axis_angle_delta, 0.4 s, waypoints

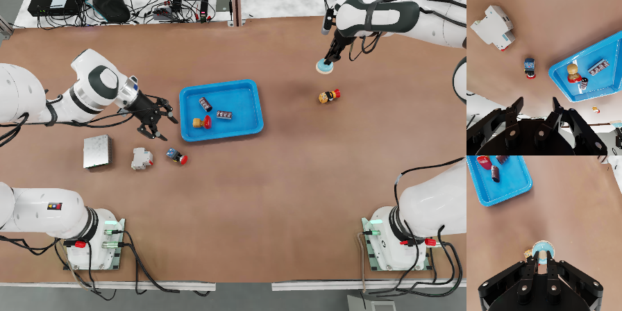R 607 -344 164, 2 21 -98, 97 -24 -3, 20. L 318 246 158, -26 -54 -81, 90 -43 0, 71. Camera -144 -28 1029, 38 5 -92, 0 -100 -6

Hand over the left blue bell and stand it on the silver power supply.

right position: -8.7 12.3 0.7; rotation: -0.01 -0.92 -0.39 1.3; gripper: 0.0
left position: 8.5 -12.3 1.2; rotation: -0.07 0.04 1.00 8.0; gripper: 8.7
